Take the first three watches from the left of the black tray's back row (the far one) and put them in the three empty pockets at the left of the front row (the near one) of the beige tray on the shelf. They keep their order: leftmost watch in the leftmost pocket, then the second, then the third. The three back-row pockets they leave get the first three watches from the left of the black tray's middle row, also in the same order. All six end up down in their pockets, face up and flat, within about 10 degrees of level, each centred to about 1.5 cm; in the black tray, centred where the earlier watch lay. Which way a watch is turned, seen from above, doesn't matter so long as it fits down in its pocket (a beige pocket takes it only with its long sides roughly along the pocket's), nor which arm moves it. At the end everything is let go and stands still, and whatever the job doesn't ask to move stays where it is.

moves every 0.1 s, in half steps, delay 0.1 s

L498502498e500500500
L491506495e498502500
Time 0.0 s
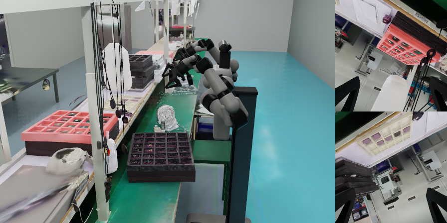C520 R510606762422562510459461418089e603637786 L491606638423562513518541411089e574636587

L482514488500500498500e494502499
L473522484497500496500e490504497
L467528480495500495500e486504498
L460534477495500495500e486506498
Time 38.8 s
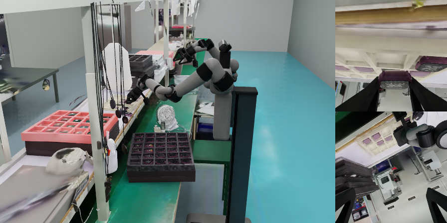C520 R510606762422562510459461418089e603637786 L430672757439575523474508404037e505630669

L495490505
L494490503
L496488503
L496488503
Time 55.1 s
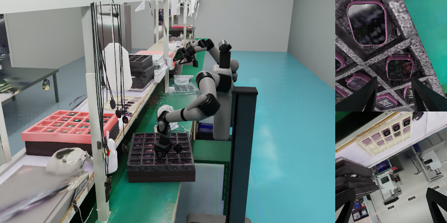C520 R510606762422562510459461418089e603637786 L487715640485598509451501413043e541619586

L494498499
L496498499
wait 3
L495510497
L493522495
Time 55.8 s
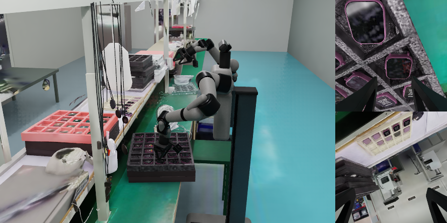C520 R510606762422562510459461418089e603637786 L486715640485598509451500413043e541619586

L498524498
L505520503
L503516504
L502516502
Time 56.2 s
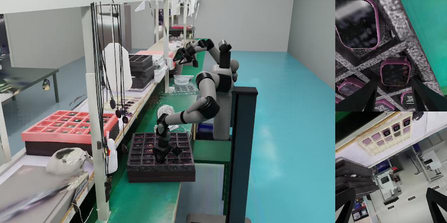C520 R510606762422562510459461418089e603637786 L485718639484598509451500413043e541622587

L502516502
L502514502
L502508502
L500504502
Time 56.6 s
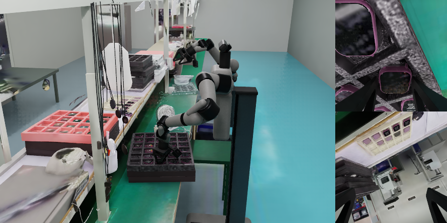C520 R510606762422562510459461418089e603637786 L486721639485598509451500413043e541625587

L500502500
hold
hold
L502500502500500500485
L502500502500500500485
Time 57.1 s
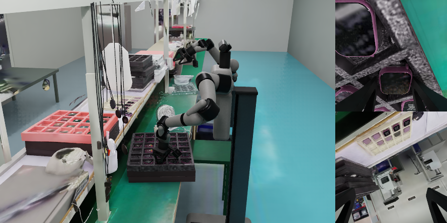C520 R510606762422562510459461418089e603637786 L485721639485598509451500413041e541625587

L502500502500500498491
L502500500500500498492
L500500500500500500492
L496492501
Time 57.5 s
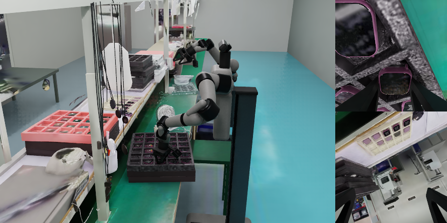C520 R510606762422562510459461418089e603637786 L486721639485598509451500413037e541625587

L494484501
L494476501
L494470499
L488454498498498502490
L483440494498496502490
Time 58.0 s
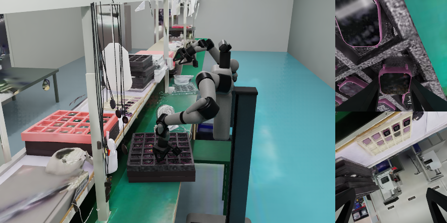C520 R510606762422562510459461418089e603637786 L485717640485598510452501412037e541623587

L436452493499476510490
L396474491500456514490
L372488498505448518490
L370488507505448518490
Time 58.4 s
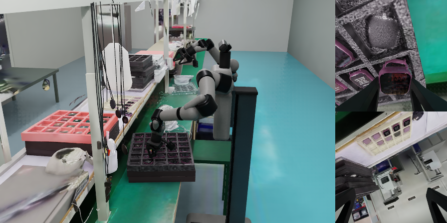C520 R510606762422562510459461418089e603637786 L471711638478597505472498404037e538621588

L390494508504454516490
L413500510506462513490
L454520507503480506490
L482534503e496542517
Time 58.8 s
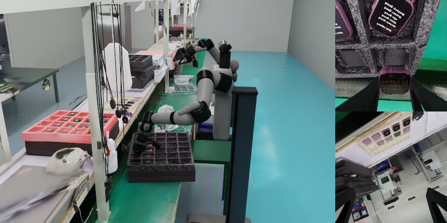C520 R510606762422562510459461418089e603637786 L452711638468595499501500400037e533630593

L494528503e501532510
L505522503
L504510501
hold
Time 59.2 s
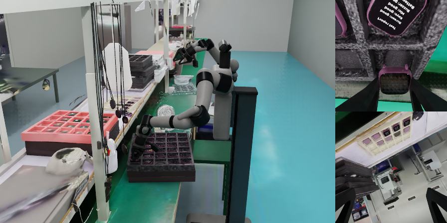C520 R510606762422562510459461418089e603637786 L449715638467594499503500400037e532635595

hold
hold
L506512501
L511522505
L513526506
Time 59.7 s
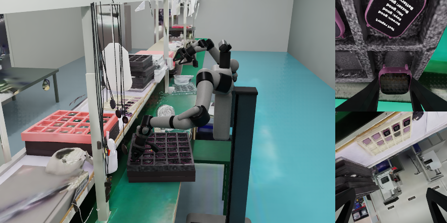C520 R510606762422562510459461418089e603637786 L450716638467594498503499400037e532636595

L509524505
L500516502
L500514500
L501508504502500500514
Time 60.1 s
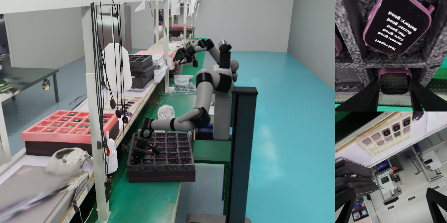C520 R510606762422562510459461418089e603637786 L451720639468595499503499400037e533638596

L500504502502500500506
hold
hold
hold
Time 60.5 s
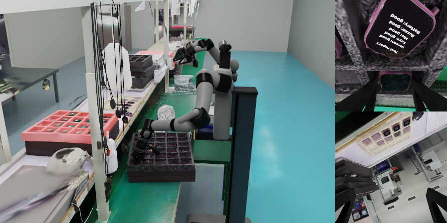C520 R510606762422562510459461418089e603637786 L451721639468595499503500400043e533638596

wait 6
L500484500
L500468500
L511448505498498500500
L517434508498496498500
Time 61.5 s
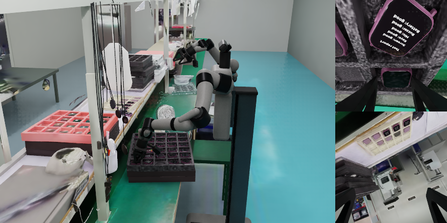C520 R510606762422562510459461418089e603637786 L452718640468595500503501400043e533636595

L557454528499488492500
L591478542498480488500
L619494558502478484500
L623498553501476482500
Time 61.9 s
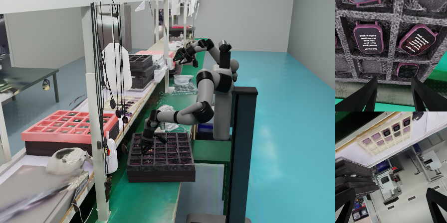C520 R510606762422562510459461418089e603637786 L464709648473596497514501401043e536629591

L599498540500480486500
L579504533498484488500
L547524516499490492500
L523538507
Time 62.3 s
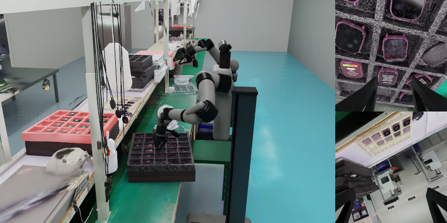C520 R510606762422562510459461418089e603637786 L482709657482598495527500404043e540628589

L506532499
L505518503
L502506502
Le494490501
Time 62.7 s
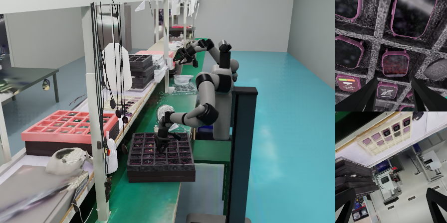C520 R510606762422562510459461418089e603637786 L484714657483598495528500404043e541631589

Le494490501
L493494497
L490492497
L493496497
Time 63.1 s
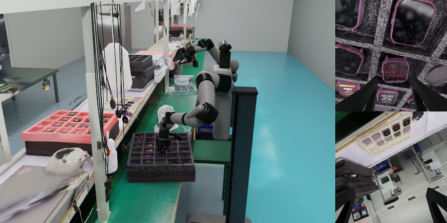C520 R510606762422562510459461418089e603637786 L486715657484599496528500404043e540631589

hold
hold
L497508496
L497520492
L499524494
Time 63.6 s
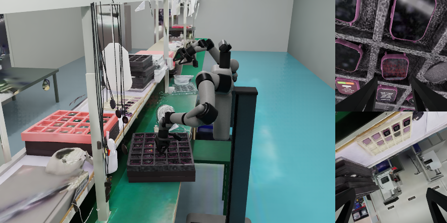C520 R510606762422562510459461418089e603637786 L484716656483598495528500404043e540631590

L504520501
L505518505
L505518503
L507518503e493500505
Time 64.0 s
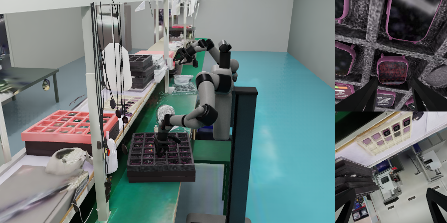C520 R510606762422562510459461418089e603637786 L483719656483598495529500404043e540632590

L507516503e493498505
L500508500
L492500501
L496498503
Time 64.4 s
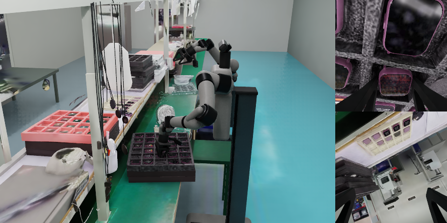C520 R510606762422562510459461418089e603637786 L485722656484599495528499404043e540633591

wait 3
L498500500500500500485
L498500500500500500485
L500500500500500500491
L500500500500500500492
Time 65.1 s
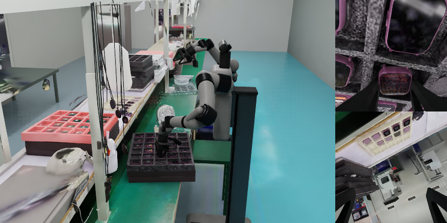C520 R510606762422562510459461418089e603637786 L485721656484599495528500404037e539633591

L500500500500500500492
L498492500
L496484501
L496476499
L496468499
L490454497498502502490
L487446496
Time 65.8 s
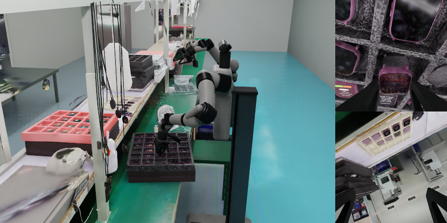C520 R510606762422562510459461418089e603637786 L483716657483598496527501404037e539630590

L445458494497512507490
L406480491496522513490e466506519
L384494494498524514490e458526530
L379492503500528516490
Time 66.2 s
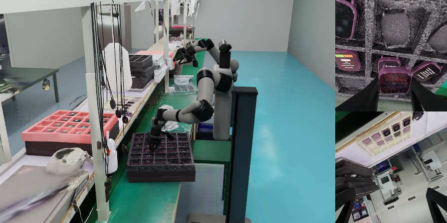C520 R510606762422562510459461418089e603637786 L470710655477597495518499402037e535628592

L398498507500522514490
L422508507499518510490
L463524509501510504490
L489536506
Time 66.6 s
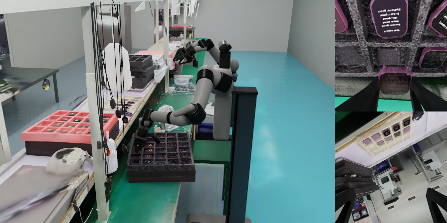C520 R510606762422562510459461418089e603637786 L451711654468595498503499400037e528634599

L503532506
L508526503
L507512503
L505506503
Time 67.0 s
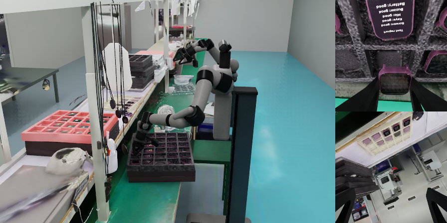C520 R510606762422562510459461418089e603637786 L449715655467594499503500400037e527637601

L504506501
L506506499
L506506499
L504504499
L504504499
L502502500
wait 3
L503510504
L505520509
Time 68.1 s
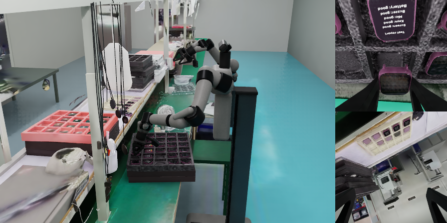C520 R510606762422562510459461418089e603637786 L449715655467594499503500400037e527638601

L507526509
L505524507
L500516502
L500514502
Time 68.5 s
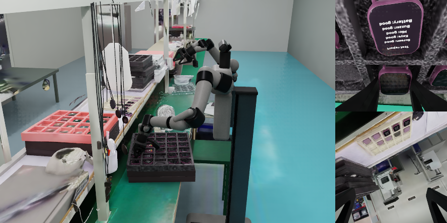C520 R510606762422562510459461418089e603637786 L451720656468595499502499400037e527640602

L498508502502500500514
L500504502502500500506
hold
hold
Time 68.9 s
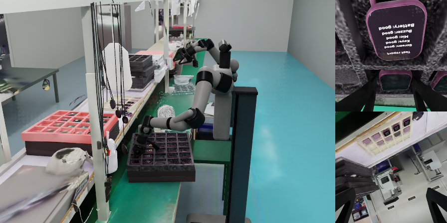C520 R510606762422562510459461418089e603637786 L451721656468595499502500400044e527641602

hold
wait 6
L498484500
L500468500
L513448506498502498500
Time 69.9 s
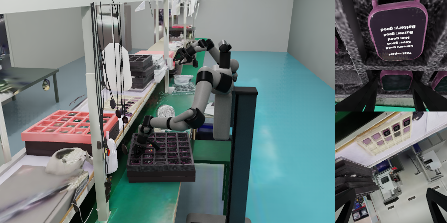C520 R510606762422562510459461418089e603637786 L451720656468595500502501400043e527640602

L521434509498506498500
L561452530499512494500
L597480543496518488500
L621496553495520482500
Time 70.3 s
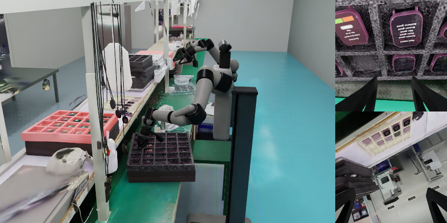C520 R510606762422562510459461418089e603637786 L459710661470595501496500400043e528634598

L621492553498520484500
L597494545498516488500e515508494
L584502534498514488500e512516498
L549526517499508492500
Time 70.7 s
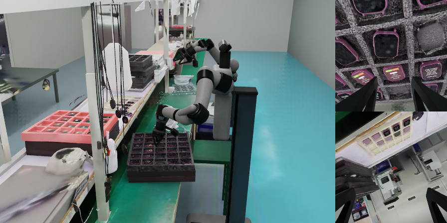C520 R510606762422562510459461418089e603637786 L481708672480598504483500401043e531634596

L521538507
L506532501
L506518501
L503506504
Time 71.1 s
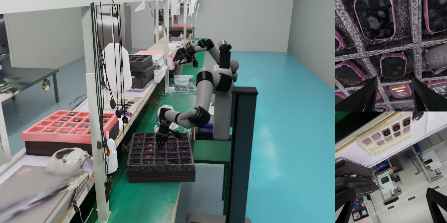C520 R510606762422562510459461418089e603637786 L486714674482598504481500402043e533638597

hold
hold
hold
hold
L502512498
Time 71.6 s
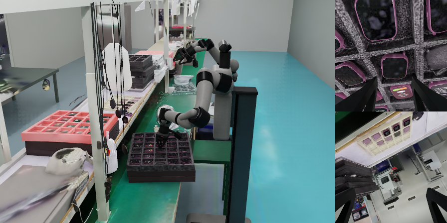C520 R510606762422562510459461418089e603637786 L486714674482598504481500402043e533638597

L501522496
L504524497
L504520501
L502516502
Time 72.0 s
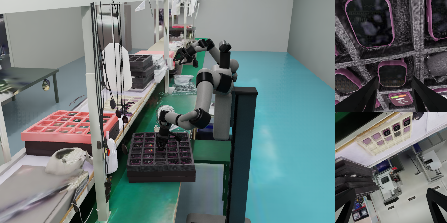C520 R510606762422562510459461418089e603637786 L486718673482598504481500402043e533640598

L502516502
L502514502
L502512500
L502506500
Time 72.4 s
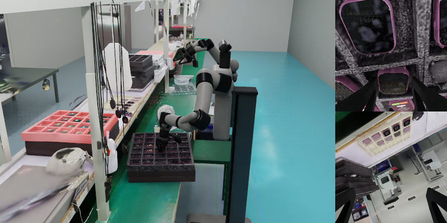C520 R510606762422562510459461418089e603637786 L486721674482598504481500402043e533642599

hold
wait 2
L500500500500500500485
L500500500500500500485
L500500500500500500491
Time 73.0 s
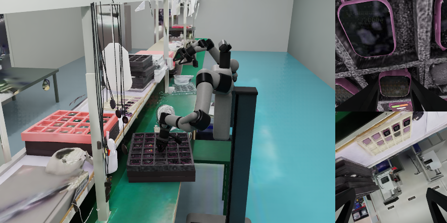C520 R510606762422562510459461418089e603637786 L486721674482598504481500402038e533642599

L500500500500500500491
L500500500500500500491
L496494501
L490486501
L490478501
L492470499
L490454497
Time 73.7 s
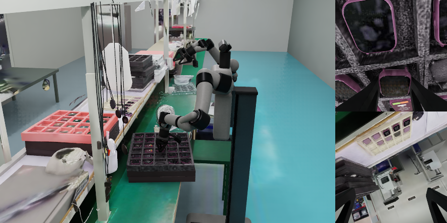C520 R510606762422562510459461418089e603637786 L486719674483599504480501402037e533641599

L483440496
L436452493499490510490
L396472493498482516490
L376488494499476518490
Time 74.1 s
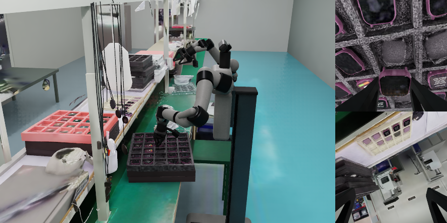C520 R510606762422562510459461418089e603637786 L479711674481598504484501401037e530638599

L369486503503476518490
L385492502502480516490
L408498505502484514490e481534539
L452516507503492508490e494534527
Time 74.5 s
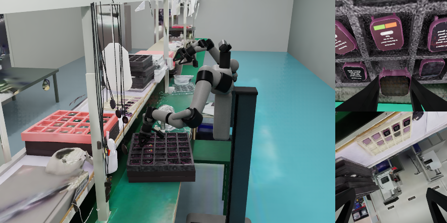C520 R510606762422562510459461418089e603637786 L455711672470595499499499400037e525642606

L485534506
L506536501
L504520501
L498504502
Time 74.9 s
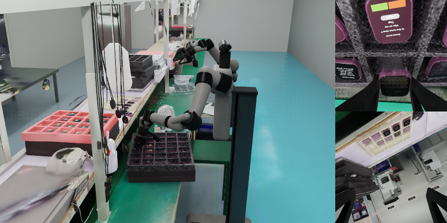C520 R510606762422562510459461418089e603637786 L451716672468595499502500400037e524647609

L496498503
L498498498
L498498498
L498496498
L498498498
hold
L498506502
L499514504
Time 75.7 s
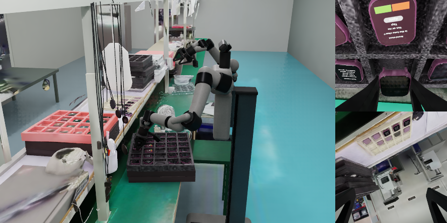C520 R510606762422562510459461418089e603637786 L451716673468595500502500400037e524647610

L500518502
L505522503
L504520501
L505518503
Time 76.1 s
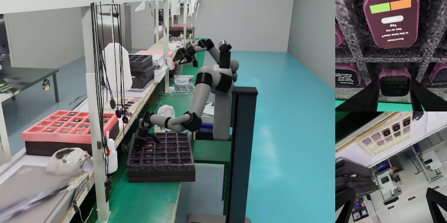C520 R510606762422562510459461418089e603637786 L450719673467594499502500400037e524648611

L503510504500500500514
L505506503500500500506
L505504503
L504502501
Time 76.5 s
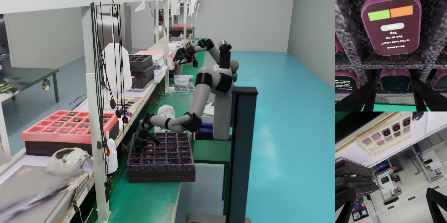C520 R510606762422562510459461418089e603637786 L451720673467594499502500400044e525649611

hold
L502504500
L502502500
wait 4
L500488500
L500472500
L504448497
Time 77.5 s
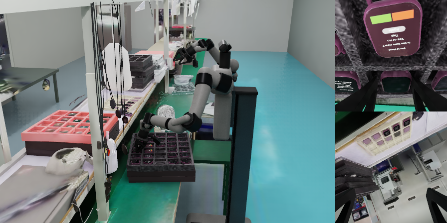C520 R510606762422562510459461418089e603637786 L452720673468595500501500400043e525649610

L501430490
L527430466499498504500
L551432444499498508500
L569446430497498507500
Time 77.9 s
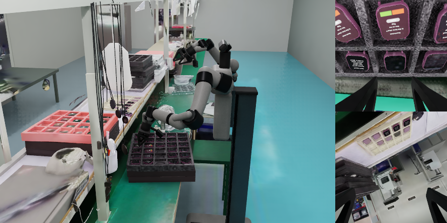C520 R510606762422562510459461418089e603637786 L457707672466594501500501400043e527642603

L572458427
L553466446496498503500
L533472459
L516486482
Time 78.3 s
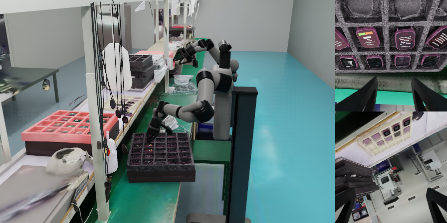C520 R510606762422562510459461418089e603637786 L469698661464593499501500400043e536628590

L503494492
L496496499
L496496499
L494496499
L494496499
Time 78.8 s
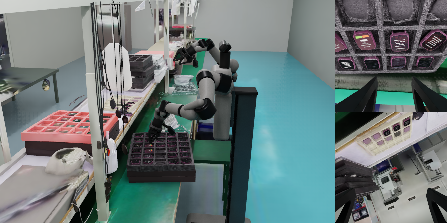C520 R510606762422562510459461418089e603637786 L471697659464593499501499400043e538625589

hold
hold
hold
hold
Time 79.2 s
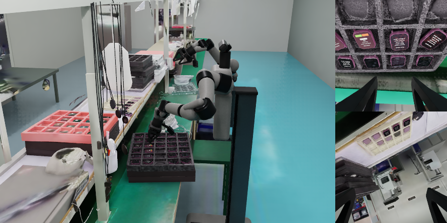C520 R510606762422562510459461418089e603637786 L471697659463593499502499400043e538625589

hold
hold
hold
hold
